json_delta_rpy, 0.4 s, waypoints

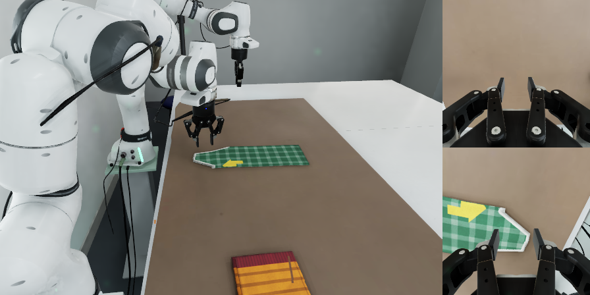R 304 92 113, -1 0 -100, -98 -21 1, 50. L 479 517 201, 0 0 -100, -2 -100 0, 41. Camera 297 -800 595, 7 87 -49, 100 -8 0

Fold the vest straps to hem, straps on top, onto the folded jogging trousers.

{"right": {"position": {"x": -44.2, "y": 87.7, "z": -56.6}, "rotation": {"roll": 0.0, "pitch": -0.3, "yaw": -11.8}}, "left": {"position": {"x": -0.8, "y": -0.4, "z": 0.3}, "rotation": {"roll": -0.1, "pitch": -0.1, "yaw": -0.1}}}
